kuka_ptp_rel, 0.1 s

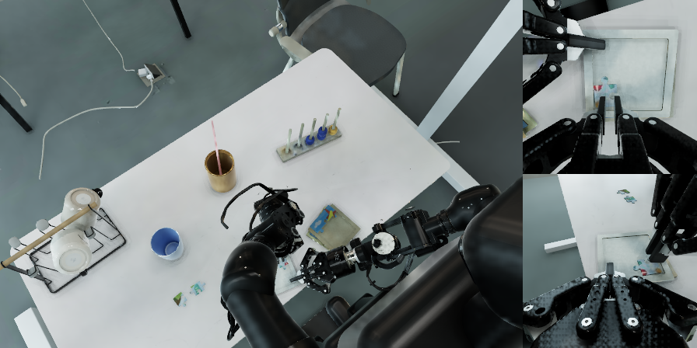R joints 19 -5 10 63 26 10 -3, 227 68 21, 30 81 -50, 94 -34 0, 0. L joints -81 -11 36 -54 8 -34 36, 296 69 37, -13 4 -99, 26 96 0, 12. Camera 157 236 1108, 32 -24 -92, -60 -80 0

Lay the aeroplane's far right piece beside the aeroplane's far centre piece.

L: PTP_REL {A1 -0.03, A2 0.60, A3 -0.07, A4 -2.47, A5 -0.79, A6 2.46, A7 0.50}
L: GRIP(13.5)
